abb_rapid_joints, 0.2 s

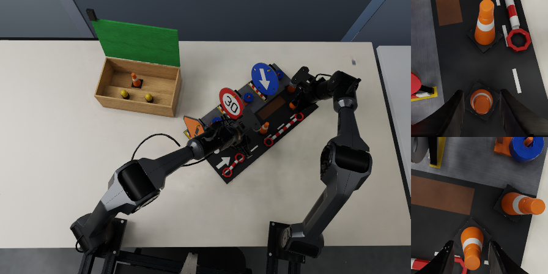R joints -9 128 -103 13 60 -68, 488 -350 59, 19 24 -95, 77 -63 -1, 31. L joints -46 131 -100 -9 34 13, 339 -149 67, 28 -46 -84, -85 -52 0, 35. Camera 43 -14 970, 30 0 -95, 4 -100 1
T_ROB_R: MoveAbsJ [-8.9,127.9,-102.7,12.6,59.7,-67.9], vmax, fine, tool0;
T_ROB_R: g_MoveTo 30.9;
T_ROB_L: MoveAbsJ [-45.6,130.7,-99.8,-9.1,33.7,12.5], vmax, fine, tool0;
T_ROB_L: g_MoveTo 34.6;

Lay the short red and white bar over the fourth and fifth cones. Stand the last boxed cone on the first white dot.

T_ROB_R: MoveAbsJ [-7.6,122.2,-102.8,11.1,64.1,-62.3], vmax, fine, tool0;
T_ROB_R: g_MoveTo 31.0;
T_ROB_L: MoveAbsJ [-44.9,126.6,-97.3,-8.7,35.8,12.2], vmax, fine, tool0;
T_ROB_L: g_MoveTo 34.8;
